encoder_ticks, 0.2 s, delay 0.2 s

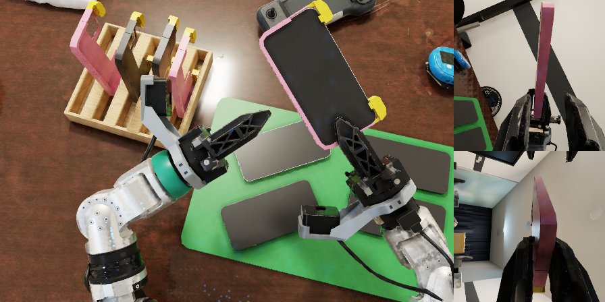R joints -27 -12 -12 3 -93 -49 -24, 337 -63 221, 62 70 35, -45 -5 89, 11. L joints -29 -1 29 -11 -81 69 -7, 324 30 227, 62 -73 31, -48 -4 87, 34. Camera 120 25 705, 31 7 -95, 22 -98 0
1746,1906,1914,2078,996,1496,1776,11,1716,2031,2383,1921,1127,2833,1967,34

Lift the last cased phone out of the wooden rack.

1750,1906,1911,2069,978,1515,1754,0,1716,2031,2383,1921,1127,2833,1967,34
